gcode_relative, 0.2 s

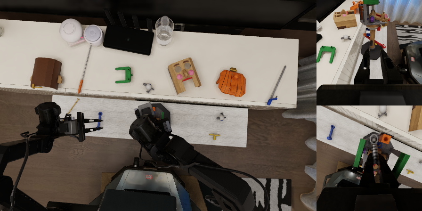R 363 -7 167, 40 22 -89, 39 -92 -5, 10. L 332 179 133, 17 -95 -26, -99 -17 -1, 22. Camera 384 -34 870, 5 1 -100, 8 -100 -1

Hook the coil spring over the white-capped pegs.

T1 G91 G1 X0.1 Y-0.1 Z-2.3 A-0.1 B0.1 C-0.4 S0.0
T2 G91 G1 X0.0 Y0.0 Z0.0 A0.0 B0.0 C0.0 S21.2
